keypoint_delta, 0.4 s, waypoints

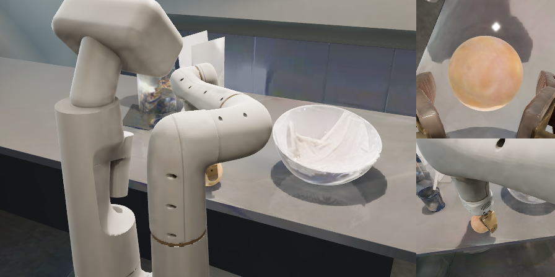R 3 596 1134, 13 99 3, -14 -1 99, 114. Camera 645, 0 40 92, 100 0 0

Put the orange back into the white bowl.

R502514500500500500501500500
